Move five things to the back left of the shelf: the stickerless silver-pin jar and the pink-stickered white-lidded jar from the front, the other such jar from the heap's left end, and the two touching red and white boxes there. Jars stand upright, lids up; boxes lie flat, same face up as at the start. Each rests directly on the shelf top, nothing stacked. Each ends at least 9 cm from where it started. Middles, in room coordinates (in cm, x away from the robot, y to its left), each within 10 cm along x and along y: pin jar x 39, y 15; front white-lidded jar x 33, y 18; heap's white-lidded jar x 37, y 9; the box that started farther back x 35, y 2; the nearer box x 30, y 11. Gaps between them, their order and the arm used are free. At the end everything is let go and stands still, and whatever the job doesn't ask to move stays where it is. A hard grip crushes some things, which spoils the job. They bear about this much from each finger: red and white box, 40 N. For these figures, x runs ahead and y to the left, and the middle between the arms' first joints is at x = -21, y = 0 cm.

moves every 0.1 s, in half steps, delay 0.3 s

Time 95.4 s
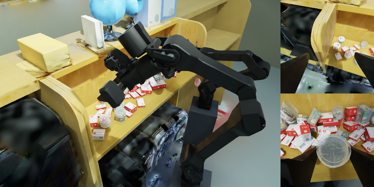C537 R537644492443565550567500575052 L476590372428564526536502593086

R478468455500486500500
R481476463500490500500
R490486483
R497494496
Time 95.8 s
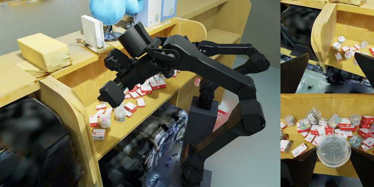C537 R530635478436565541554500584052 L476590372428564526536502593086

hold
hold
hold
hold
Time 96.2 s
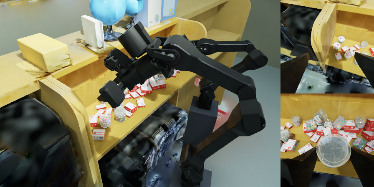C537 R529633475435565539552500585052 L476590372428564526536502593086

R496498499
R486494496500496500500
R471488494500494500500
R453480492500492500500
R435476485500490502500
R422478482500488502500
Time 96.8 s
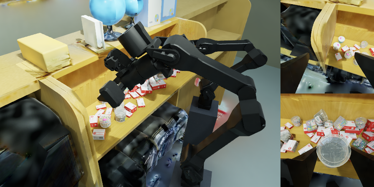C537 R527632475435565539551500586052 L476590372428564526536502593086

R406480478500486500500
R394484474500486500500
R385492467500484502500
R378504460500484502500
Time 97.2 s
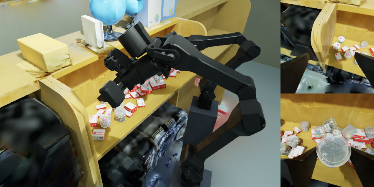C537 R513628472432565534544500590052 L476590372428564526536502593086

R373512455500484502500
R372524449500482500500
R374536445500482502500
R381548442500484502500
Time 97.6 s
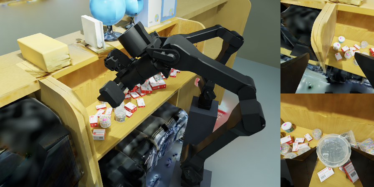C537 R490628464428565526534501594052 L476590372428564526536502593086

R389558441500484502500
R399562440500484500500
R411566442500486500500
R424564448500488500500
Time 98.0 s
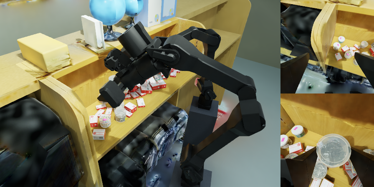C537 R465637453426565517523501597052 L476590372428564526536502593086

R438560453500490502500
R453552461500490502500
R467538471500492500500
R482522484
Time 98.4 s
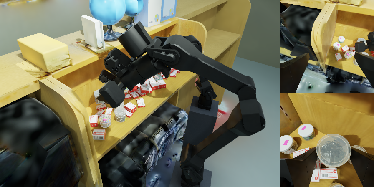C537 R449651442424565510514501599052 L476590372428564526536502593086

R493506493
hold
hold
hold
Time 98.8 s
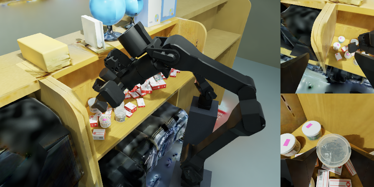C537 R443658436424565506509501600052 L476590372428564526536502593086

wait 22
R490504499
R480506495
R476508495
R478508495
R482506496
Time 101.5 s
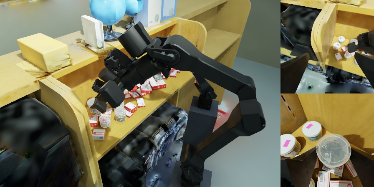C537 R442658436424565506509501600052 L476590372428564526536502593086

R484504496
R486506496
R486506496
R488504496
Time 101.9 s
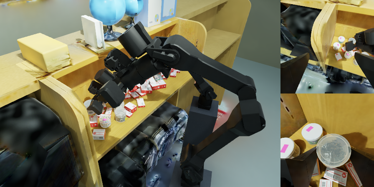C537 R438660435424565506509501600052 L476590372428564526536502593086

R490506497
R492506497
R492508499
R492510499
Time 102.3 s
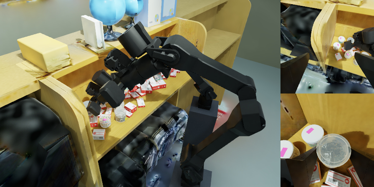C537 R435661434424565506509501600052 L476590372428564526536502593086

R492506499
R496506499
R498506500
R500508500
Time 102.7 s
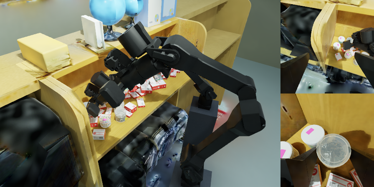C537 R434662434424565506509501600052 L476590372428564526536502593086

R500508500
R500510500
R500512500
R498508500
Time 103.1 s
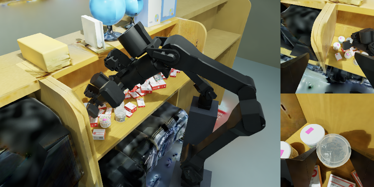C537 R433664434424565506509501600052 L476590372428564526536502593086

R500508500
R500510500
R500508500
R500506500
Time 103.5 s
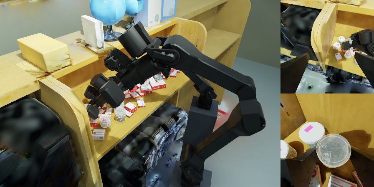C537 R433665434424565506509501600052 L476590372428564526536502593086

R502504500
R502504500
R502504500
R502504500
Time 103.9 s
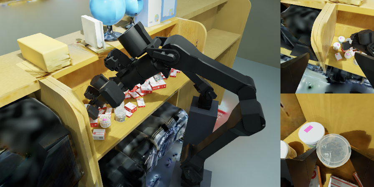C537 R433666434424564506509501600052 L476590372428564526536502593086

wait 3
R500502500500500502519
R500502500500500502519
R502502500500500500511
R498494500
R498494500
R498496500
